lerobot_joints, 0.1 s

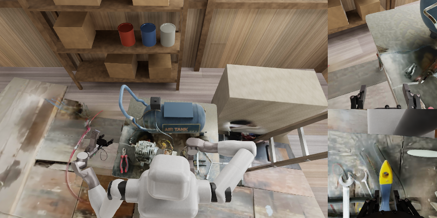R joints 81 44 -118 -114 -14 -20 65, 210 -145 30, -26 1 -97, 1 100 0, 27. L joints 21 23 -46 -113 4 36 -71, 370 434 162, 75 -32 -57, -40 -92 -1, 70. Camera -89 12 1370, 51 2 -86, 2 -100 -1
{"right_j1.pos": 81.0, "right_j2.pos": 44.3, "right_j3.pos": -118.0, "right_j4.pos": -113.9, "right_j5.pos": -13.7, "right_j6.pos": -19.6, "right_j7.pos": 65.4, "right_grip.pos": 38, "left_j1.pos": 21.1, "left_j2.pos": 22.7, "left_j3.pos": -46.0, "left_j4.pos": -112.8, "left_j5.pos": 3.9, "left_j6.pos": 35.6, "left_j7.pos": -70.7, "left_grip.pos": 100}

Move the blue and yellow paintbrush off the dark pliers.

{"right_j1.pos": 81.3, "right_j2.pos": 43.8, "right_j3.pos": -118.8, "right_j4.pos": -113.4, "right_j5.pos": -13.9, "right_j6.pos": -19.5, "right_j7.pos": 64.9, "right_grip.pos": 36, "left_j1.pos": 21.1, "left_j2.pos": 22.7, "left_j3.pos": -46.0, "left_j4.pos": -112.8, "left_j5.pos": 3.9, "left_j6.pos": 35.6, "left_j7.pos": -70.7, "left_grip.pos": 100}
